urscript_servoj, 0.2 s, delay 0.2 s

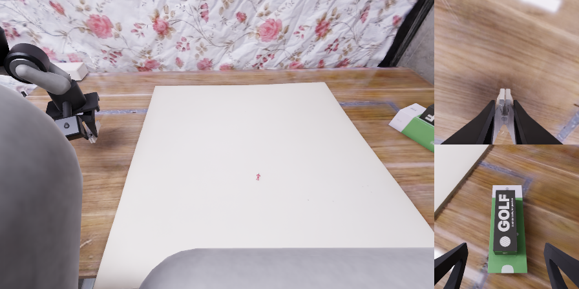R joints -90 87 -99 -58 77 -3 -63, 401 -574 186, 71 35 -62, 44 -90 0, 75. L joints -53 71 -43 -83 -26 -69 -69, 456 375 59, 0 -1 -100, -37 93 -1, 18. Torso joints 569. Base. Camera 65 59 425, 69 0 -72, 0 -100 0
servoj([-1.5696, 1.5196, -1.7360, -1.0135, 1.3442, -0.0539, -1.0959]) # right
rq_move(43) # right
servoj([-0.9307, 1.2416, -0.7459, -1.4480, -0.4559, -1.1971, -1.2103]) # left
rq_move(204) # left
set_torso([0.569])
set_base([0.000, 0.000, 0.0000])

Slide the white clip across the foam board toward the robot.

rq_move(39) # right
servoj([-0.9315, 1.5257, -0.8933, -1.7851, -0.4637, -1.0522, -1.0521]) # left
rq_move(246) # left
set_base([0.000, 0.000, -0.0015])
